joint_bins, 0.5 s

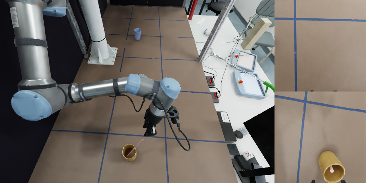R joints 89 -87 99 -116 120 -14, 442 -849 251, -24 -25 -94, 13 -97 22, 45. L joints -81 -82 -108 -88 -140 -11, 429 706 232, -4 -8 -100, -3 -100 8, 36. Camera 410 -1068 913, -3 57 -82, 100 6 0

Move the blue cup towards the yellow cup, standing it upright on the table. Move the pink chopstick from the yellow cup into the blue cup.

127 128 127 128 124 126 130 185 135 94 96 151 48 105
